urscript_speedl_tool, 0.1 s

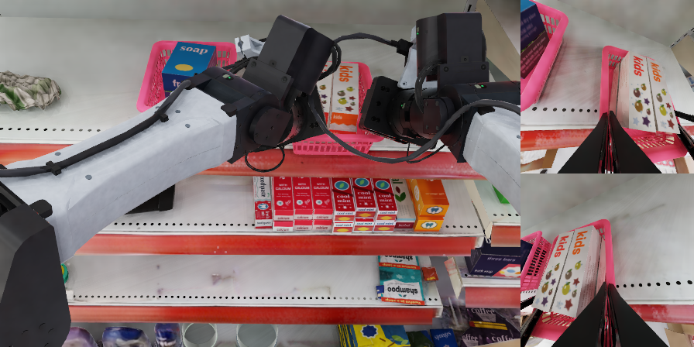R 167 452 551, -21 63 75, 94 35 -3, 4. L 48 453 543, 19 62 76, 95 -32 2, 4. Camera 956, 1 72 69, 100 -2 0

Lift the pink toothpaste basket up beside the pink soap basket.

speedl(in_tool([0.037, 0.021, 0.110, -0.01, 0.04, 0.00]), a=5) # right
rq_move(255) # right
speedl(in_tool([0.036, -0.020, 0.111, 0.01, 0.04, -0.03]), a=5) # left
rq_move(255) # left
